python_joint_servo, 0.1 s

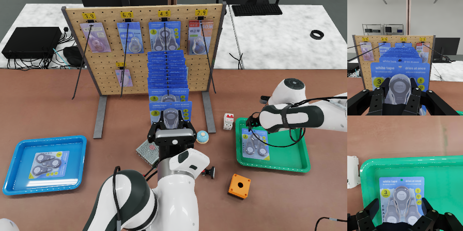R joints 5 17 5 -131 0 148 19, 526 -414 65, 0 0 -100, -13 -99 0, 89. L joints 28 -74 -80 -124 2 150 -77, 368 6 444, 98 5 -17, 5 -100 0, 47. Camera -4 -2 1010, 55 0 -84, 0 -100 0
right.servo_j([0.089, 0.296, 0.088, -2.282, 0.003, 2.592, 0.326])
right.gripper.move(0.089)
left.servo_j([0.494, -1.293, -1.396, -2.172, 0.037, 2.623, -1.338])
left.gripper.move(0.047)

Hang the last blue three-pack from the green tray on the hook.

left.servo_j([0.491, -1.285, -1.396, -2.176, 0.036, 2.622, -1.333])
left.gripper.move(0.007)
